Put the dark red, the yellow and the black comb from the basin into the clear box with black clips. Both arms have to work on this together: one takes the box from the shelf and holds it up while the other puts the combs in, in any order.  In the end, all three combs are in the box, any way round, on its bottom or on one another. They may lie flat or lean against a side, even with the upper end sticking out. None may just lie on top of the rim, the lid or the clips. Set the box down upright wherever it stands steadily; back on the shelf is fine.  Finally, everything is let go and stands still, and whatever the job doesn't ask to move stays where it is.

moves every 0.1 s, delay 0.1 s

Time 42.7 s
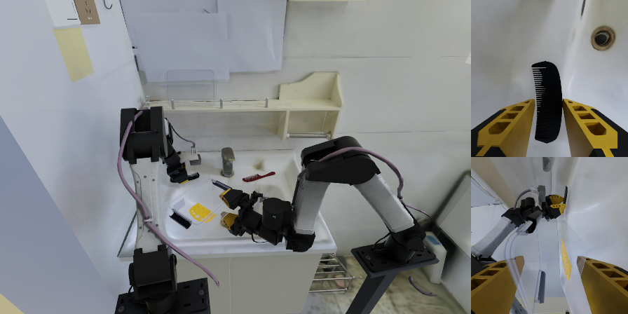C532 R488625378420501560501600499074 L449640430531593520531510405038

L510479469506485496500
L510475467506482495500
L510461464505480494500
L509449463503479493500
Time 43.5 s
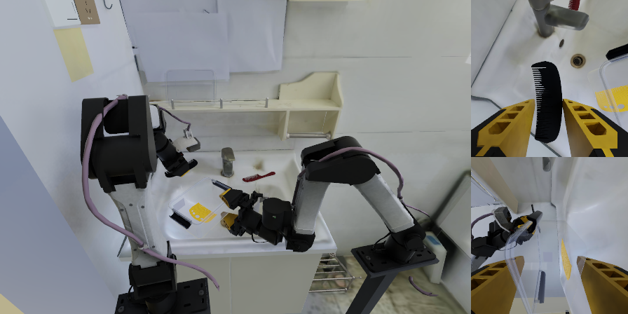C532 R488625378420501560501600499074 L456609403529589536562511422038

L527475451490480495500
L530488446491479496500
L529508447490481497500
L525520454491483498500
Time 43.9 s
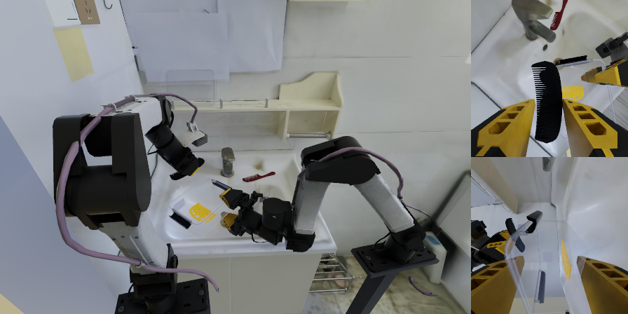C532 R488625378420501560501600499074 L468600386529589535573503432038

L517527467492486500500
L511528477494489501500
L505531487495492502500
L502535492496494503500
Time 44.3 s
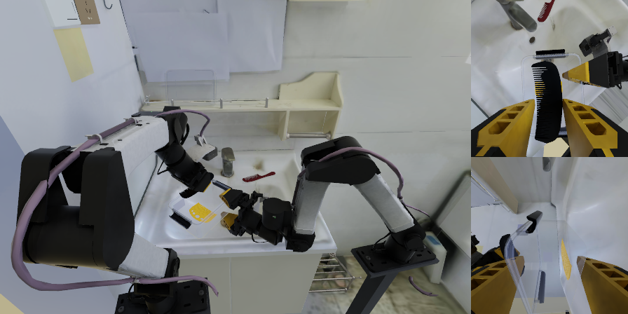C532 R488625378420501560501600499074 L474606376528589535578500438038

L499539496496496503500
L497542497496497503500
L496539499496498503500
L496537499496498503500
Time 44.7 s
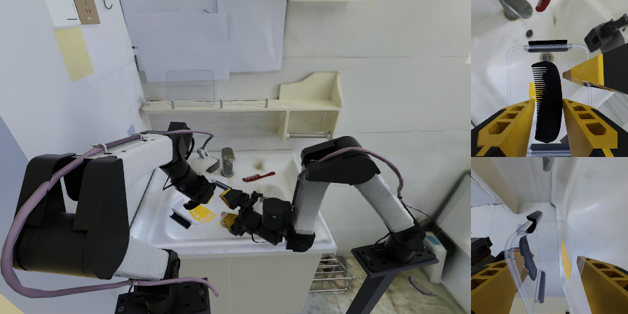C532 R488625378420501560501600499074 L475616375527589536579500439038

L497532501497499503500
L497530500497499503500
L497522499496499502500
L497517498496499503500
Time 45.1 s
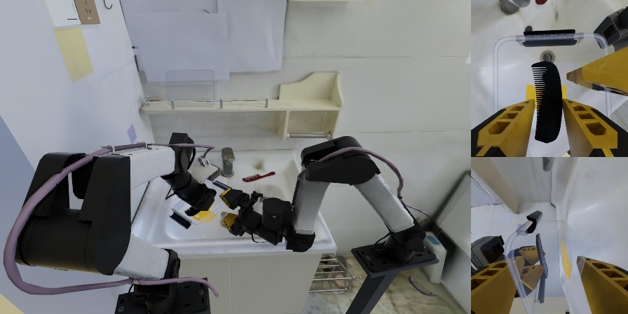C532 R488625378420501560501600499074 L475622376527589537580501439038

L497513498496499502500
L497513498496499502500
L497513498496499502500
L497513498496499502500
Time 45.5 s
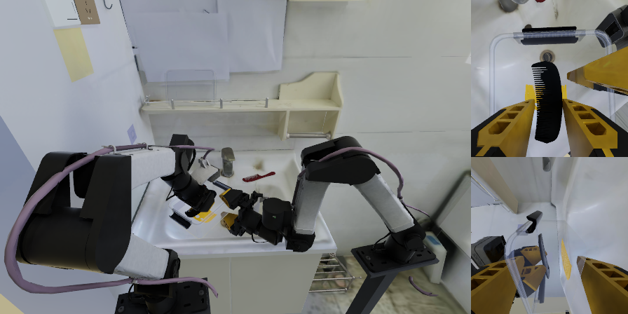C532 R488625378420501560501600499074 L475623376527589537580501439038

L497510498497499502500
L497505499
L498502500
hold
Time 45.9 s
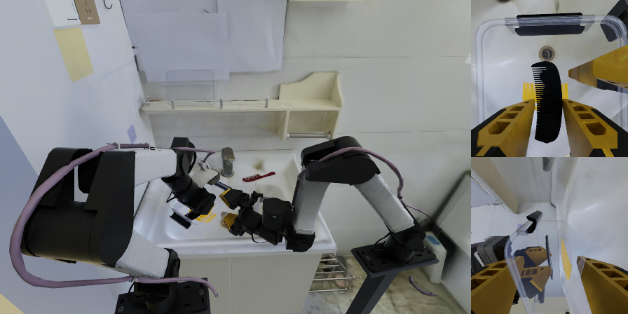C532 R488625378420501560501600499074 L474625376525590535580501440038

hold
hold
hold
hold
L500500500500500500514
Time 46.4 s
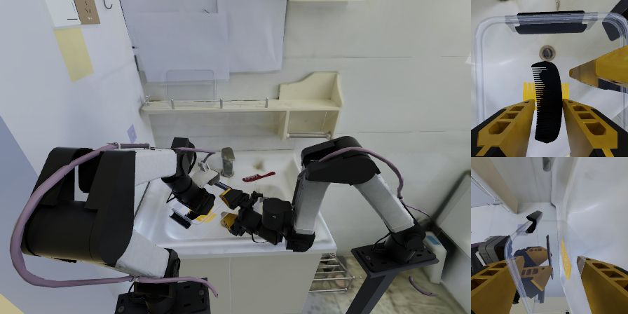C532 R488625378420501560501600499074 L474625376525590535580501440038

L500500500500500500508
hold
hold
hold
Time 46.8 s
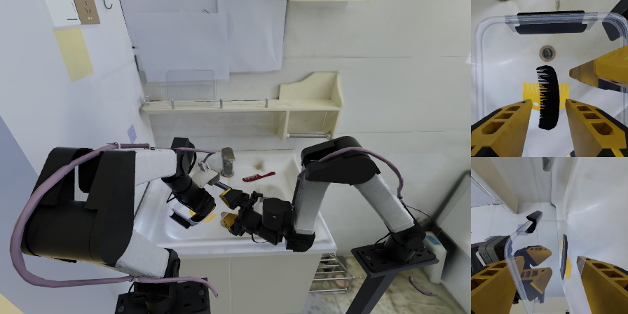C532 R488625378420501560501600499074 L474625376525590535580501440047

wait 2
L501489503501500500500
L501478507503500500500
L501462508503499500500
L502446512505499499500
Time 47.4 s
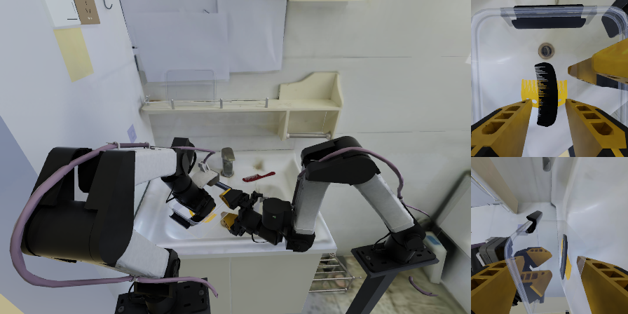C532 R488625378420501560501600499074 L474623375524592531580499440047

L507444517504499499500
L513448521503499499500
L525459531499498499500
L533467538495497500500
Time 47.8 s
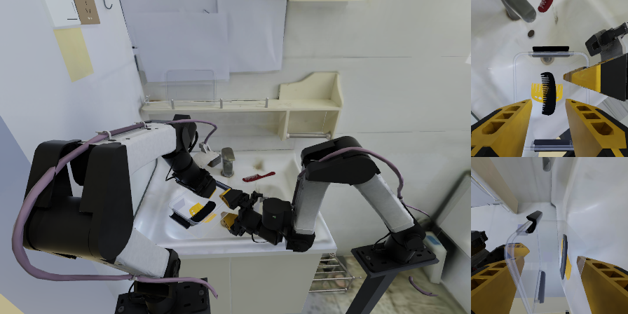C532 R488625378420501560501600499074 L478608380525592531580498440047

L543478545495497503500
L549484548496496505500
L553497546499497508500
L552507545501497510500
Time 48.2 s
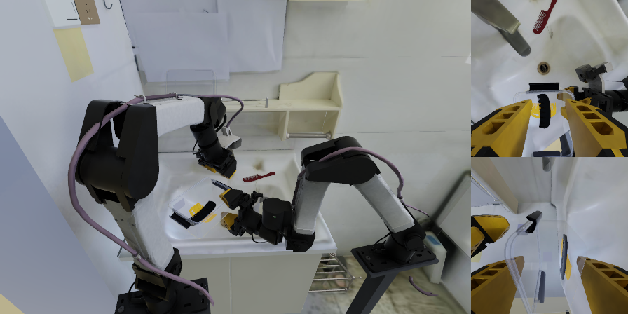C532 R488625378420501560501600499074 L492605393522595524580497440047

L549518540504499511500
L546525539506500512500
L541532537508504512500
L539536536510508512500
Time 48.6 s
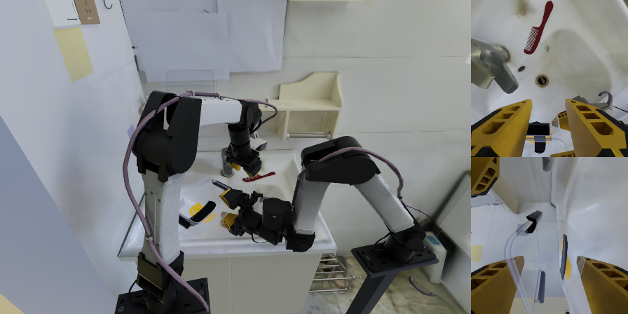C532 R488625378420501560501600499074 L510615405512597523577506437047

L534540538510514510504
L531542541509520508500
L522533543507524504500
L515524543504526501500
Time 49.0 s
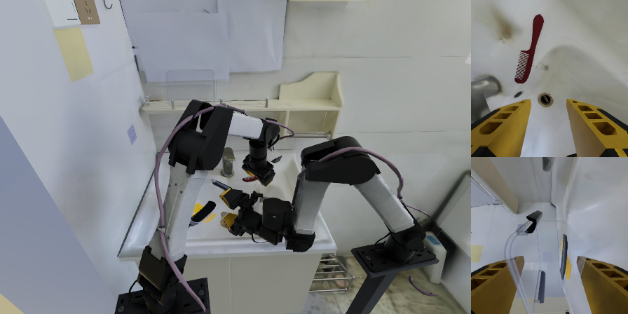C532 R488625378420501560501600499074 L522634417507595530565518426050

L509510540502524498500
L503502541501522495500
L499499535499518494500
L499500529496517495500
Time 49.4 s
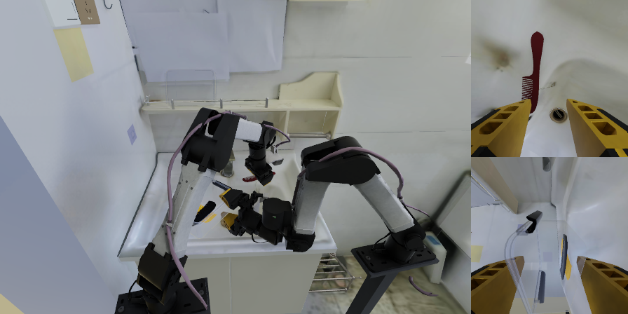C532 R488625378420501560501600499074 L523638429515595528550517415050

L498502521494513496500
L497503517494510496500
L499501511496507497500
L502498508499505497500
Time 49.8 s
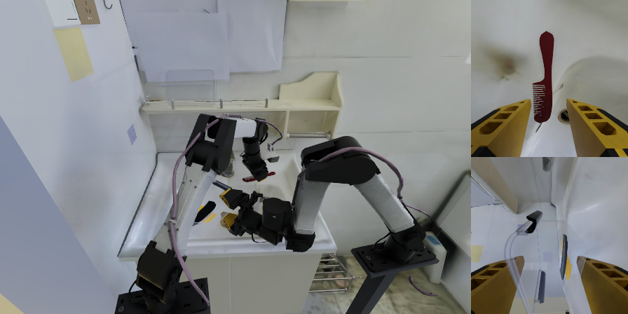C532 R488625378420501560501600499074 L521640434517597519544510411050

L503496506500504497500
L503495504501503497500
L502496504501502497500
L502497504
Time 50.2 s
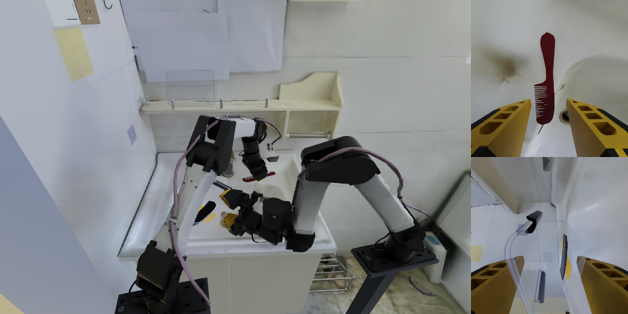C532 R488625378420501560501600499074 L521640434519597518542508409050

L501497504
L500497504
L500498503
L500499502
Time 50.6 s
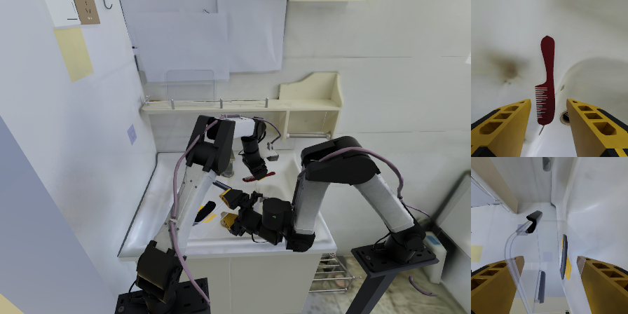C532 R488625378420501560501600499074 L521640435521596518541508409050

hold
hold
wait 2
L500506501499500501500
L499512502498500501500
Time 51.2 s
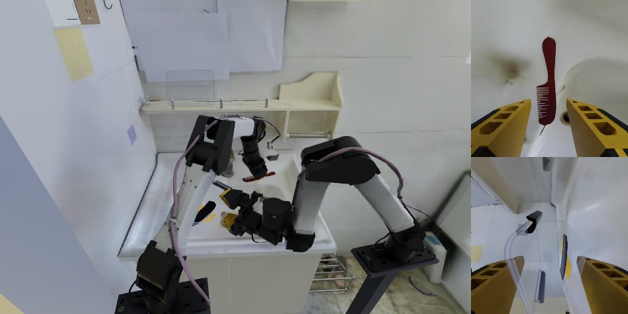C532 R488625378420501560501600499074 L521639435521596518541508409050

L498516501497500501500
L497518498497500501500
L497515498
L499512499
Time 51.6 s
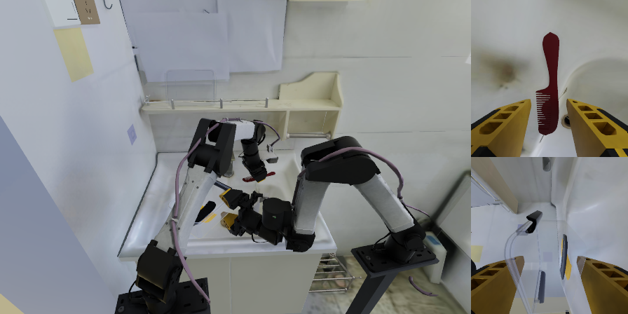C532 R488625378420501560501600499074 L522644437521596518541508409050

L498510496
L497510495
L497508495
L497506495
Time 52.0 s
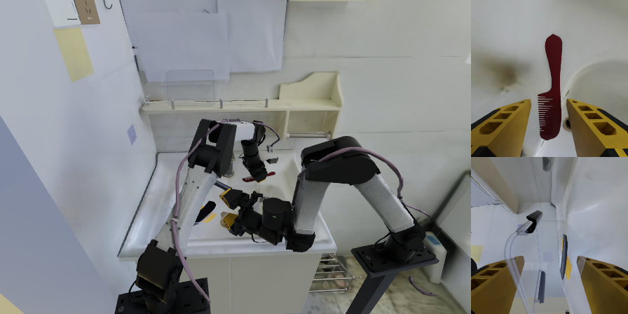C532 R488625378420501560501600499074 L522644437521596518541508409050

L497506495498500501494
L497506495498500501494
L498505495498500501489
L498505495498500501489
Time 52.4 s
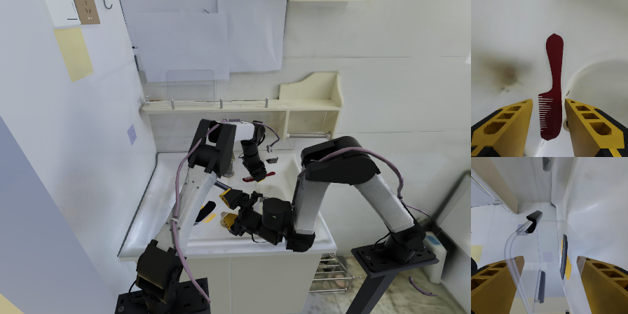C532 R488625378420501560501600499074 L522644438521596518541508409041

L498504494498500501489
L499503493497500501489
L499497494498500501489
L499491495500500501489
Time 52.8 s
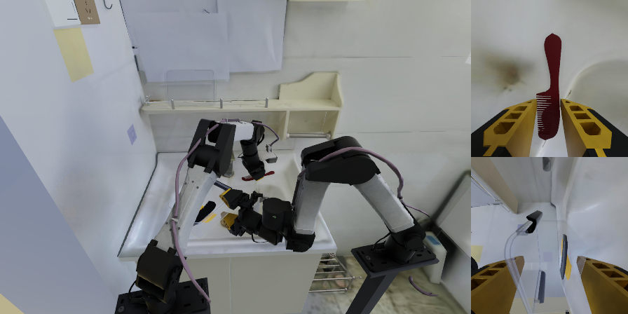C532 R488625378420501560501600499074 L521644438522596519541509409032

L500491496500500501494
L500492496500500501494
L500492496500500501494
L500491496500500501504
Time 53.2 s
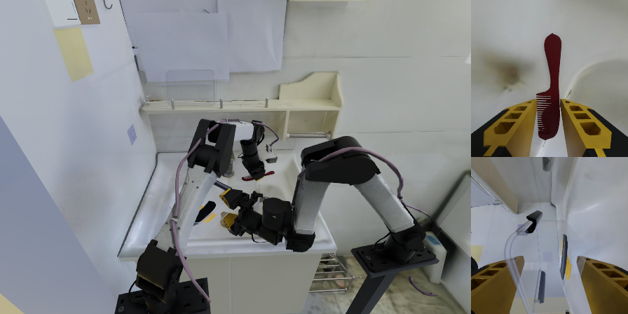C532 R488625378420501560501600499074 L521644438522596519541509409032

L500492496
L500492496
L500492498
L500492499
L500492500
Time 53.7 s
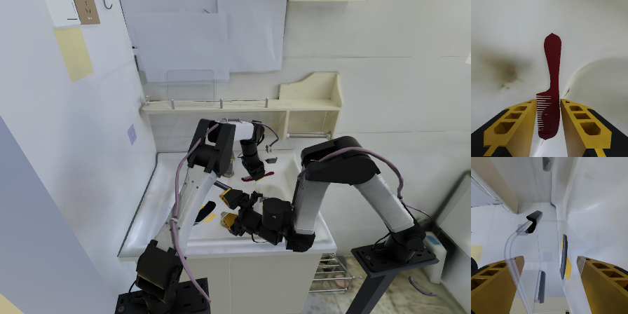C532 R488625378420501560501600499074 L521644437521596517541507409032

L500492501
L500493502
L501494503
L501494503
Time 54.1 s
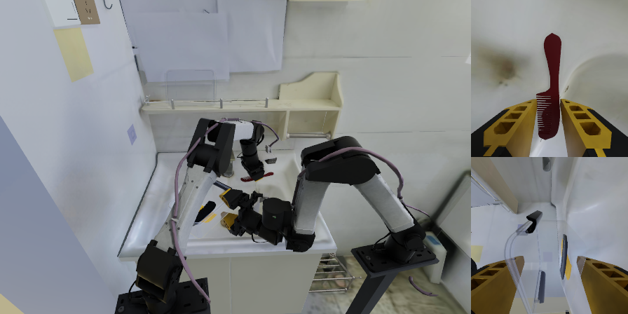C532 R488625378420501560501600499074 L520644436520597517541507409032

L502494503
L502495502
L502497502
L502497502
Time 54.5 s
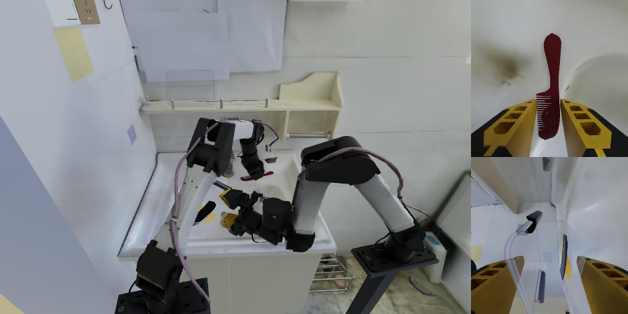C532 R488625378420501560501600499074 L520643437520596518541508409032

L502498501
L502498501
L502498501
L502498501
L502499501
L502499501
L502499501
L502499501
L501499501
L501499501
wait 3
L499496494502498502500
L497493487504495504500
L497490479506492508500
L497491475508489510500
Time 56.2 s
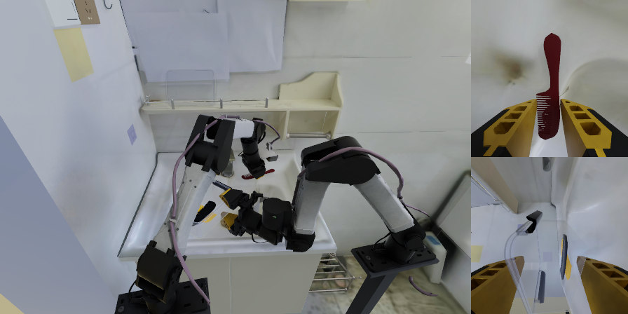C532 R488625378420501560501600499074 L521638435519595525543514411032

L497486469509486511500
L494479464509483511500
L486467462505483508500
L480458464502484505500
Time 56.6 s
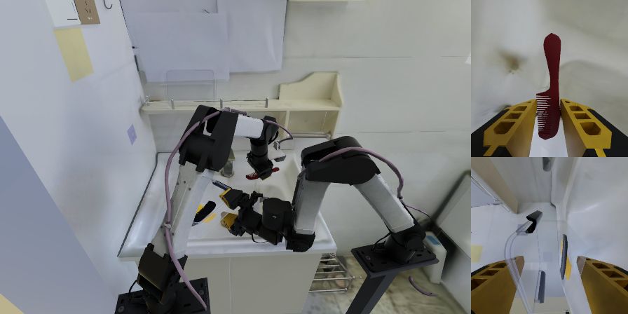C532 R488625378420501560501600499074 L524630425511593534549525417032

L467457464497486501500
L460461464494488498500
L452469460491490495500
L446474460489492492500
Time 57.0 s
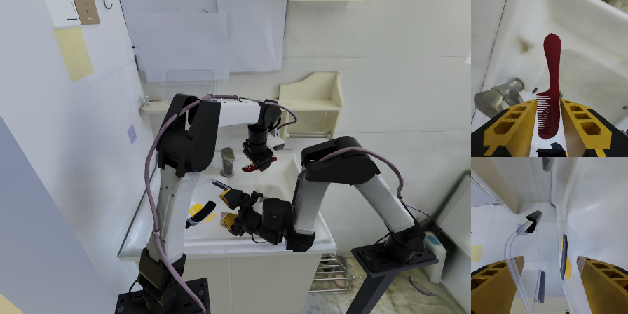C532 R488625378420501560501600499074 L516609411509593536559524423032

L443483456490493489500
L444488453491494487500
L447498450493496486500
L449505449494497486500
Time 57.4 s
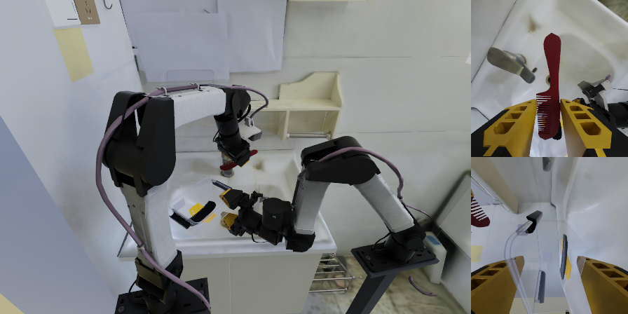C532 R488625378420501560501600499074 L496598397519592534570512429032

L454515453496497488500
L460520457498498489500
L469524465498499491500
L476527470498499493500
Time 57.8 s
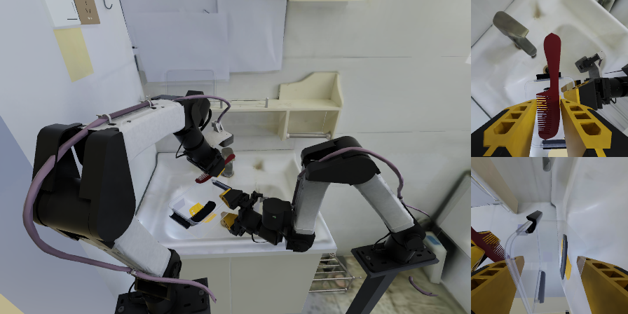C532 R488625378420501560501600499074 L481598382528588539576505435032

L484531478497500495500
L487534481495500497500
L492539487494501498500
L495542490494501499500
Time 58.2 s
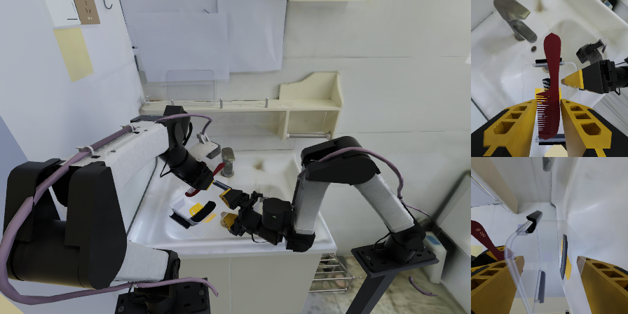C532 R488625378420501560501600499074 L476604377531585542577503437032

L495545489494501500500
L493545487494501500500
L492542488494501500500
L494539489494501500500
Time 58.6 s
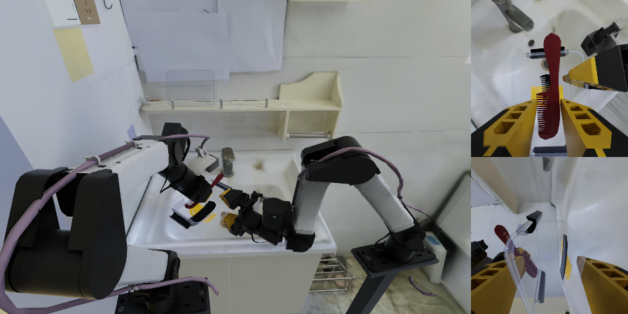C532 R488625378420501560501600499074 L475614376531585543577504436032

L496534492494501500500
L497531494495500500500
L497525494494500500500
L497522491493500500500
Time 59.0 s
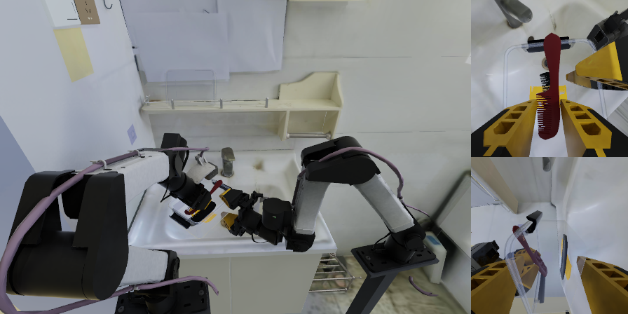C532 R488625378420501560501600499074 L474619376531584544577505436032

L497520491492500500500
L497519492493500500500
L497518492493500500500
L497519492493500500500
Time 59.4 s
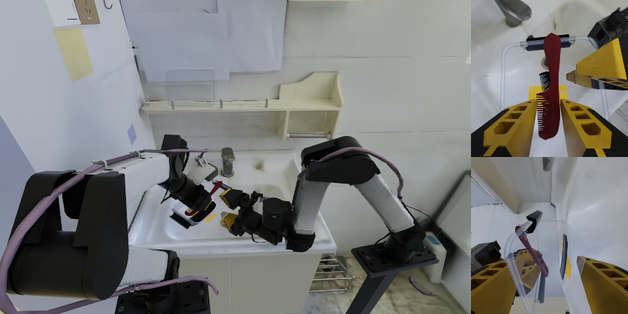C532 R488625378420501560501600499074 L474620376531585543577504436032

L498515493494500500500
L500508496497501500500
L500503498
hold
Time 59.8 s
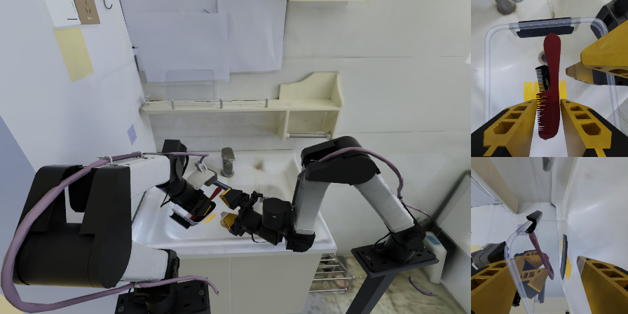C532 R488625378420501560501600499074 L474623374531586539577501436032

hold
hold
hold
L500501500499499500514
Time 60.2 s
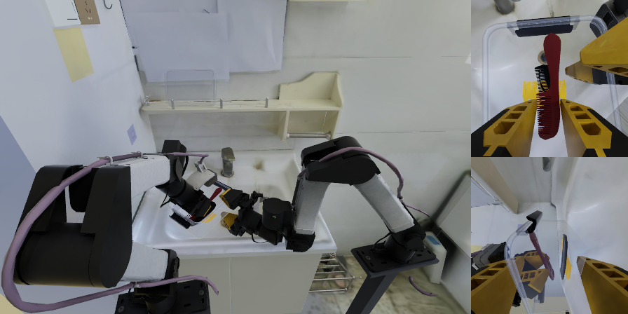C532 R488625378420501560501600499074 L474624374532586539576501436032

L500500500499499500508
hold
hold
hold
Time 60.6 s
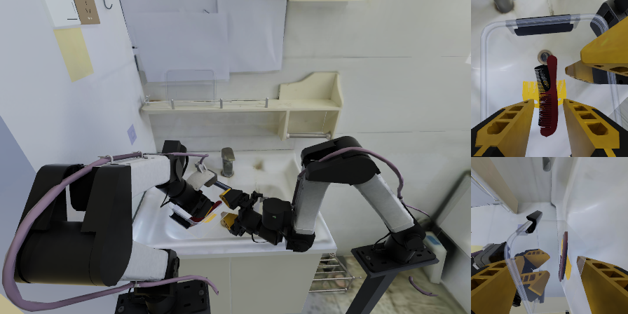C532 R488625378420501560501600499074 L474624374532587539576501436040

hold
hold
L500487504502500500500
L500475508504500500500
L501453512507500500500
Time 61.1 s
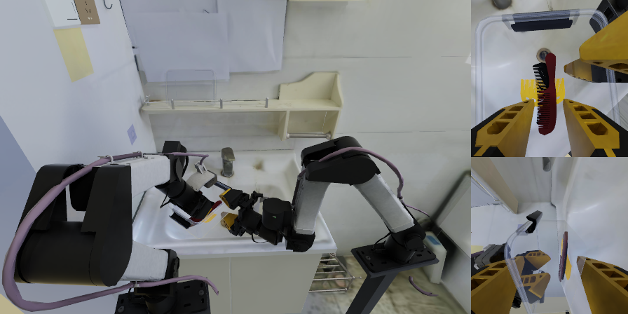C532 R488625378420501560501600499074 L474624373532588537577499436040

L501437514509501500500
L497428512509502500500
L493426510508503500500
R507491503500503501500 L482428507507503501500
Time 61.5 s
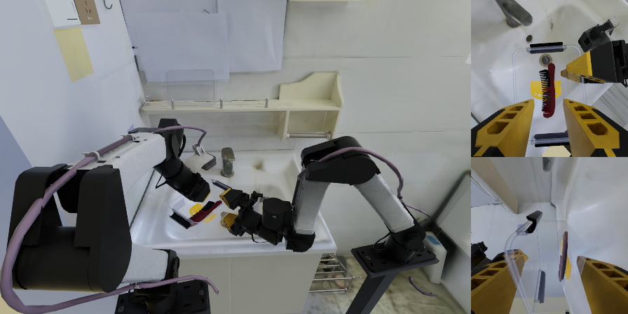C532 R488625378420501560501600499074 L473604374531587538577500436040

R514483505500506501500 L475432505506504501500
R528465511500510502500 L477449502504503501500
R538447518500515504500 L483462500502503500500
R546433522500519506500 L492478499502503500500
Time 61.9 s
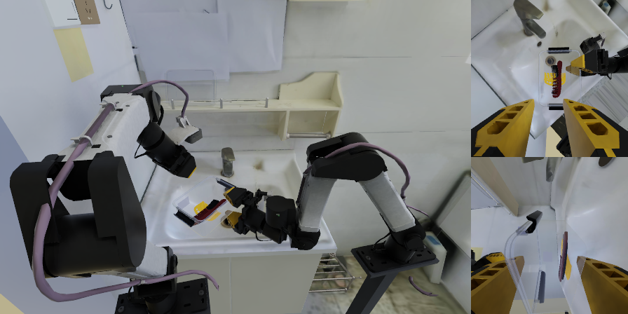C532 R494619380423503564503600499074 L465587372530588537579499438040

R551433525500521506500 L497486503504504500500
R556438526500522505500 L500491503504504500500
R557442525500521504500 L501492503504503500500
R559446524500521503500 L500492503504502500500
